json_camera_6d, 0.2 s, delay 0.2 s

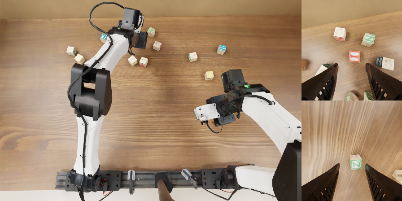R 244 56 750, -14 29 95, -27 -93 25, 58. L -63 -283 859, 12 -30 95, 98 19 -7, 59. Camera 786, -1 -31 -95
{"right": {"position": [0.244, 0.056, 0.750], "rotation": [-0.953, 0.219, -0.210, -0.269, -0.931, 0.248], "gripper": 0.058}, "left": {"position": [-0.063, -0.283, 0.859], "rotation": [0.156, -0.936, -0.317, 0.980, 0.186, -0.067], "gripper": 0.059}}

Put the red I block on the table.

{"right": {"position": [0.246, 0.046, 0.747], "rotation": [-0.949, 0.253, -0.187, -0.293, -0.928, 0.230], "gripper": 0.058}, "left": {"position": [-0.057, -0.290, 0.859], "rotation": [0.168, -0.926, -0.337, 0.976, 0.204, -0.075], "gripper": 0.058}}
